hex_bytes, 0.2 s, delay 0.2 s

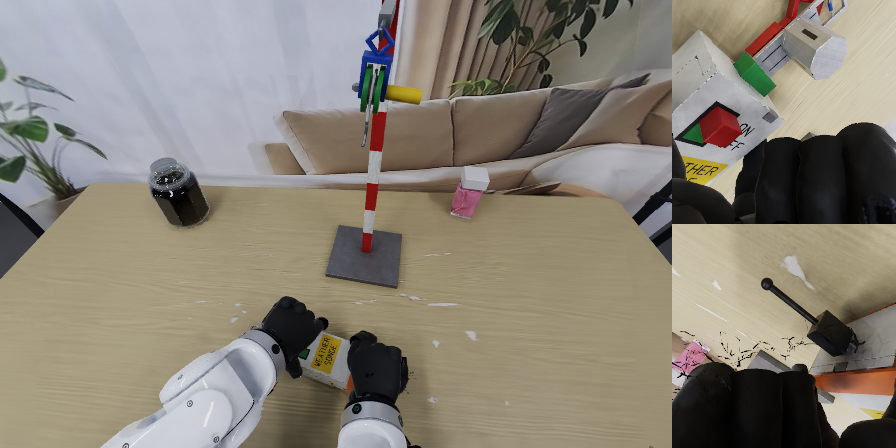R 69 580 176, -8 96 26, -31 23 -92, 77, tips -21 -88 213, -2 -193 207, -4 -128 129, 4 -129 100, 23 -132 101. L -82 575 228, 0 100 0, 34 0 94, 69, tips -41 112 201, -24 200 197, -21 139 96, -6 135 87, 10 128 81. Camera 621, -1 74 68, 100 1 0

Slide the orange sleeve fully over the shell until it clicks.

8617FE7E68008008009F1800800800800800800800800800800800800800800800800800800800800800BBF800800800800800800800800800800800800800800800
